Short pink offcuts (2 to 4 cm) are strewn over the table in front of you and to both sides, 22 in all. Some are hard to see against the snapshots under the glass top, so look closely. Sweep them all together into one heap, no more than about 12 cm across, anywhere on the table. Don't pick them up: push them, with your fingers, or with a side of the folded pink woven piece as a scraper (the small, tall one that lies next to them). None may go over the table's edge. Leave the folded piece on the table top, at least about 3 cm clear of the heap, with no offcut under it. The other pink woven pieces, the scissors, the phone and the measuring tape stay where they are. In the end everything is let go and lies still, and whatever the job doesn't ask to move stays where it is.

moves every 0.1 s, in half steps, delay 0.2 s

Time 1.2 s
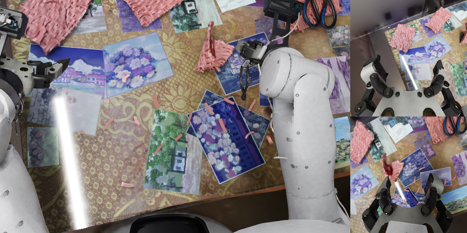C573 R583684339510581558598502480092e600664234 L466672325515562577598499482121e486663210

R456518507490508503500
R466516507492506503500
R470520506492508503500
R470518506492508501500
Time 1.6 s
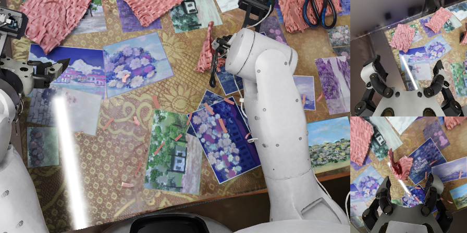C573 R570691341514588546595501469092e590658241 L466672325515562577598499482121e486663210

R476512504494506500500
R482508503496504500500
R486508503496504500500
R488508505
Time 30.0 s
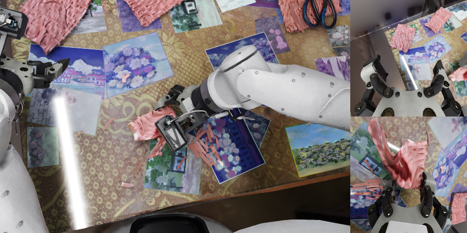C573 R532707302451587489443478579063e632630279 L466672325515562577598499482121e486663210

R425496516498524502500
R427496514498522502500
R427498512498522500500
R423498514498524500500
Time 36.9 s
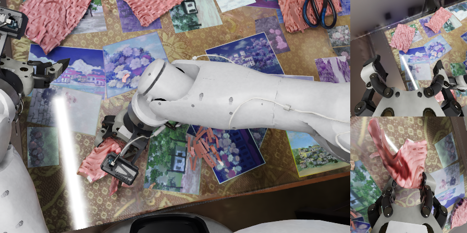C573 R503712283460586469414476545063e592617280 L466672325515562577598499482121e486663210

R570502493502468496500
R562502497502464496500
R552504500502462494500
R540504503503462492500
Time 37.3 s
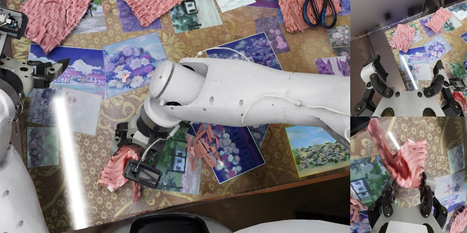C573 R513713280467586462407477529063e594614282 L466672325515562577598499482121e486663210

R534504503505460492500
R531502506506460494500
R531502508506462494504
R533504511507462491500
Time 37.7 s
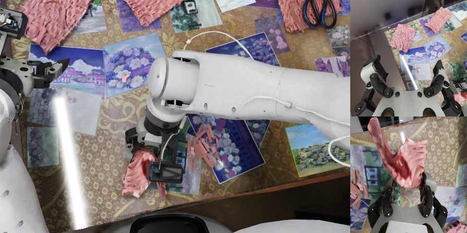C573 R521713278482587454402481501062e589611281 L466672325515562577598499482121e486663210

R533504513507462491500e479510486
R546504527507466491500e496510496
R555502532503474492500
R557504538505480492500
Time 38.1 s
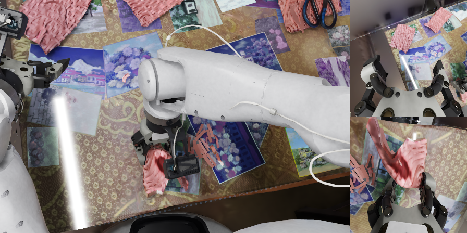C573 R528713280500589455405487473062e584611278 L466672325515562577598499482121e486663210

R549502540506490496500
R545502539504500498500
R531484532504508498500e536492519
R512466523504510498500e536482519
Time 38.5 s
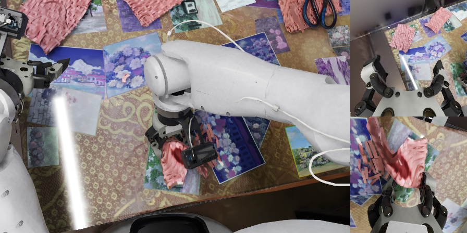C573 R537714285508590457408490461062e585610279 L466672325515562577598499482121e486663210

R488462525500524504500
R485472537500536504500
R489486545502540504500
R490494547502540504500
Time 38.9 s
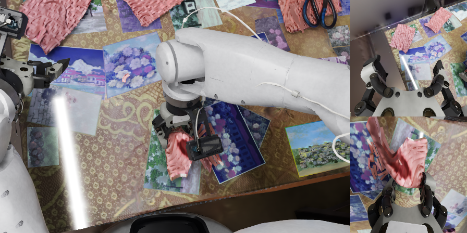C573 R539709290504590457404491473062e591608282 L466672325515562577598499482121e486663210

R487498543500540504500
R487498541500542504500
R487498539500542504500
R489498539500540504500
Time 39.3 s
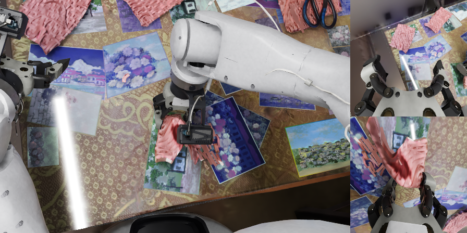C573 R536708299490591460401489501062e596610283 L466672325515562577598499482121e486663210

R489500539500540504500
R487498541500542504500
R487498541500542504500
R489498539500540504500
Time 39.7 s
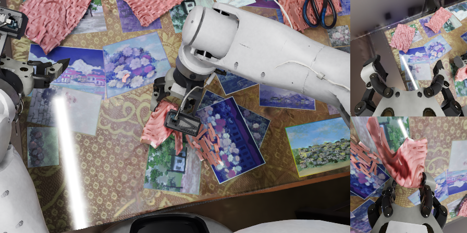C573 R533708307477591466405487529062e600613284 L466672325515562577598499482121e486663210

R489498537500540504500
R487498537498540504500e514504501
R487498535498540504500e508500501
R493500545504538500500
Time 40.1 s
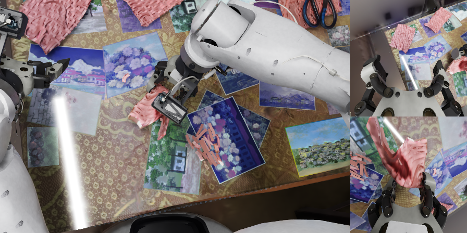C573 R530707315466590475419485556062e605617284 L466672325515562577598499482121e486663210

R489494543502538504500
R487498537500540504500
R489498537498540504500
R487498535498538506500e502500500
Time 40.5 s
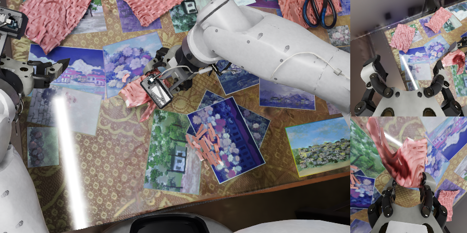C573 R528707323459590488438482576062e607618284 L466672325515562577598499482121e486663210

R489498539500540504500e500496502
R495498542502538500500
R487494539502538502500
R485498535500538504500
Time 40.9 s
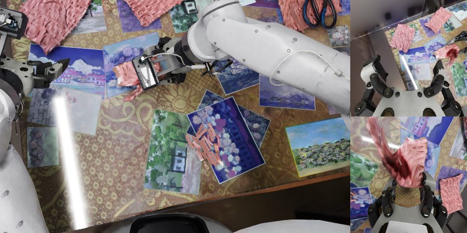C573 R525707331455589500463481591062e608620284 L466672325515562577598499482121e486663210

R485498535500538504500
R485498535500538504500
R489498519500522502500
R491508511500516502500
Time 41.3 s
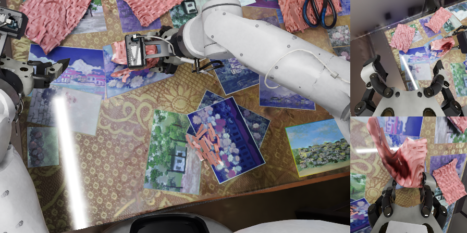C573 R523707340455588515491479597062e606622283 L466672325515562577598499482121e486663210

R493514517500518502500
R493516513498516502500
R495512510498512502500
R495510508500510500500
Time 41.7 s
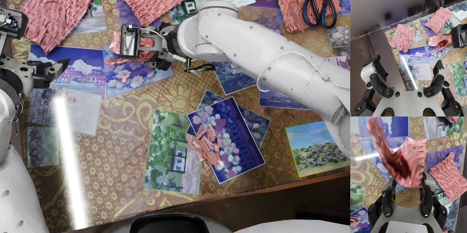C573 R521709343456588521504479598062e603624281 L466672325515562577598499482121e486663210

R496510506500508500500
R496512502
R498514502
R500512500
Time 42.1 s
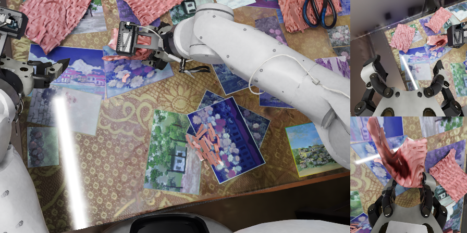C573 R521711345458587524511479597062e599625280 L466672325515562577598499482121e486663210

R500506500
hold
hold
hold
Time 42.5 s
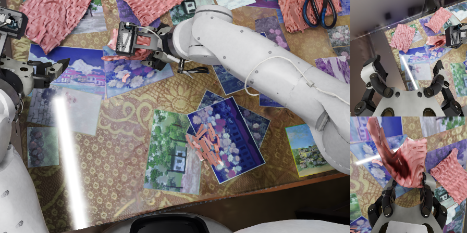C573 R520713345457587524511479597062e597626279 L466672325515562577598499482121e486663210

hold
R505502482502492500500
R507502465502484502500
R513502455500472500500
R516500453502464500500
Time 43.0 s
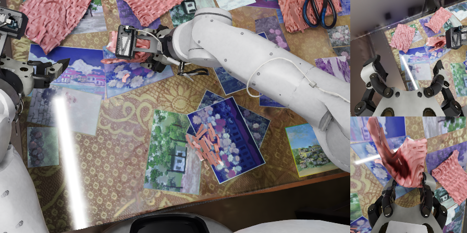C573 R520713343456587523507478597062e600626280 L466672325515562577598499482121e486663210

R517500455504462500500
R521500456502462500500
R523500460502462498500
R523502464502462498500
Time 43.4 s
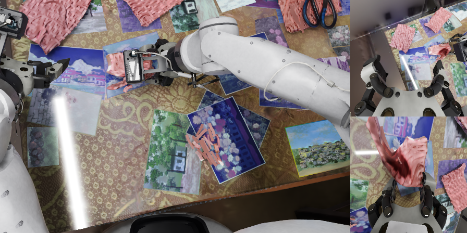C573 R521713332450586512483477596061e609624282 L466672325515562577598499482121e486663210

R527502464502462500500
R533502463502462498500
R547502458500464498504
R553502456500468498500
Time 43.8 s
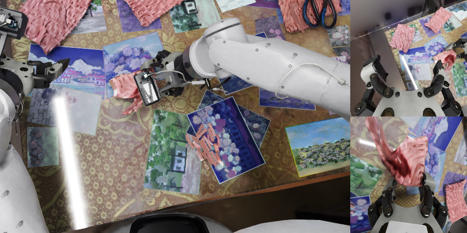C573 R525713324448586498456476587061e614622284 L466672325515562577598499482121e486663210

R563502457500478498500
R565502459502484496500
R565502463502488498500
R565500465
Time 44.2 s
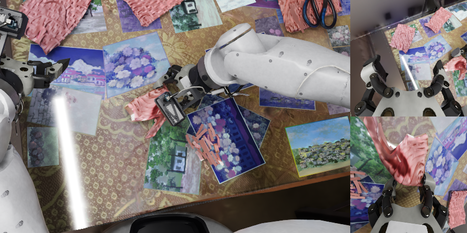C573 R533713315450586488440476577060e620618285 L466672325515562577598499482121e486663210

R564500467500502498500
R545500480
R535500483
R533500483500504500500
